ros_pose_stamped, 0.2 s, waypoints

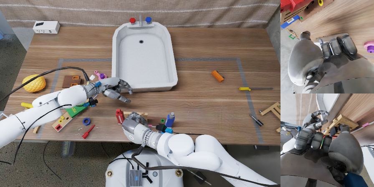R 415 33 118, 86 -5 -51, -8 -100 -3, 43, tips -52 -136 235, -50 -191 235, -20 -142 134, 1 -143 131, 21 -149 123. L 517 65 109, -35 -60 -72, 92 -10 -37, 42, tips -68 140 220, -68 192 221, -32 149 122, -11 151 120, 9 156 112. Camera 158 9 845, 46 1 -89, -1 -100 -1
right_pose: {position: {x: 0.4148, y: 0.0328, z: 0.1178}, orientation: {x: 0.867, y: -0.039, z: 0.497, w: 0.008}}
right_gripper: {position: 0.0431}
right_thumb: {thumb_x: -0.0524, thumb_y: -0.1363, thumb_z: 0.2347}
right_index: {index_x: -0.0504, index_y: -0.1911, index_z: 0.2354}
right_middle: {middle_x: -0.0199, middle_y: -0.1422, middle_z: 0.1343}
right_ring: {ring_x: 0.0011, ring_y: -0.1431, ring_z: 0.1309}
right_little: {little_x: 0.0208, little_y: -0.1485, little_z: 0.1234}
left_pose: {position: {x: 0.5169, y: 0.0647, z: 0.1089}, orientation: {x: 0.646, y: 0.664, z: -0.365, w: 0.089}}
left_gripper: {position: 0.0415}
left_thumb: {thumb_x: -0.0683, thumb_y: 0.1403, thumb_z: 0.2201}
left_index: {index_x: -0.0678, index_y: 0.1921, index_z: 0.2207}
left_middle: {middle_x: -0.0317, middle_y: 0.1491, middle_z: 0.1223}
left_ring: {ring_x: -0.0106, ring_y: 0.1505, ring_z: 0.1196}
left_little: {little_x: 0.0090, little_y: 0.1564, little_z: 0.1124}

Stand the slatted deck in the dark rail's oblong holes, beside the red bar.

right_pose: {position: {x: 0.4193, y: 0.0342, z: 0.1164}, orientation: {x: 0.862, y: -0.044, z: 0.505, w: 0.006}}
right_gripper: {position: 0.0000}
right_thumb: {thumb_x: -0.0528, thumb_y: -0.1355, thumb_z: 0.2348}
right_index: {index_x: -0.0502, index_y: -0.1904, index_z: 0.2353}
left_pose: {position: {x: 0.5170, y: 0.0649, z: 0.1089}, orientation: {x: 0.647, y: 0.664, z: -0.365, w: 0.089}}
left_gripper: {position: 0.0437}
left_thumb: {thumb_x: -0.0683, thumb_y: 0.1404, thumb_z: 0.2201}
left_index: {index_x: -0.0676, index_y: 0.1916, index_z: 0.2206}
